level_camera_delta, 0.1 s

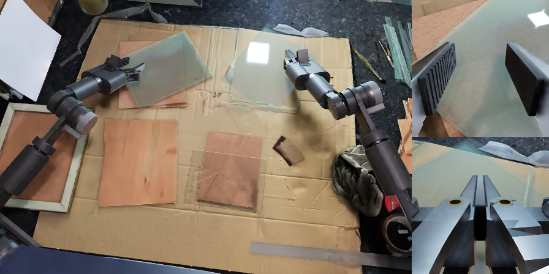R 243 915 714, -13 53 84, 99 0 16, 0. L -216 948 706, 36 57 74, 90 0 -44, 44. Camera 975, 0 90 44, 100 0 0

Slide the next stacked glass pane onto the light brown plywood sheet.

R500500500 L498500499500499500502
